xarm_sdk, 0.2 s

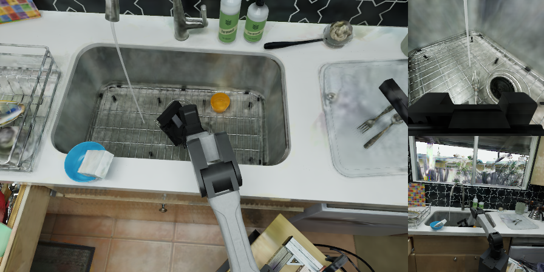R 211 545 46, -11 77 -63, 99 14 0, 36. Camera -5 151 996, 28 29 -91, 73 -69 0
arm.set_servo_cartesian([210.6, 544.5, 46.2, 179.8, -51.2, 98.2])
arm.set_gripper_position(418)

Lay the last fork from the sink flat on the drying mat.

arm.set_servo_cartesian([210.4, 544.9, 46.5, 179.9, -51.2, 98.1])
arm.set_gripper_position(0)
